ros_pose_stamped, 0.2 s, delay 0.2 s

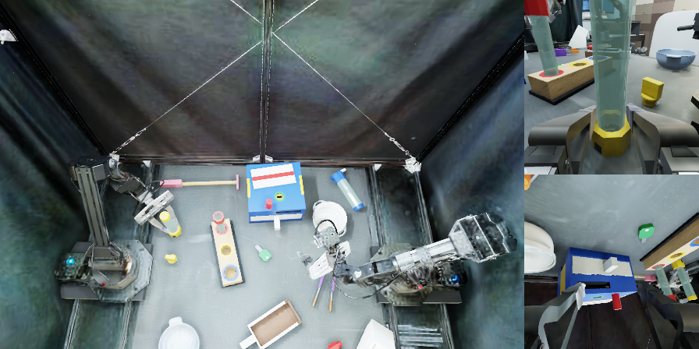R 55 -147 147, 54 51 -67, -57 81 15, 61. L 149 315 43, -70 -71 -9, -71 70 0, 31. Camera -223 13 1228, 44 -1 -90, 1 -100 2
right_pose: {position: {x: 0.0547, y: -0.1467, z: 0.1467}, orientation: {x: -0.247, y: 0.879, z: 0.190, w: 0.362}}
right_gripper: {position: 0.0606}
left_pose: {position: {x: 0.1488, y: 0.3148, z: 0.0428}, orientation: {x: 0.284, y: -0.682, z: 0.259, w: 0.622}}
left_gripper: {position: 0.0309}

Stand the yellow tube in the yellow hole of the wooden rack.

right_pose: {position: {x: 0.0547, y: -0.1466, z: 0.1468}, orientation: {x: -0.247, y: 0.879, z: 0.190, w: 0.362}}
left_pose: {position: {x: 0.1485, y: 0.3129, z: 0.0775}, orientation: {x: 0.281, y: -0.701, z: 0.268, w: 0.598}}
left_gripper: {position: 0.0000}
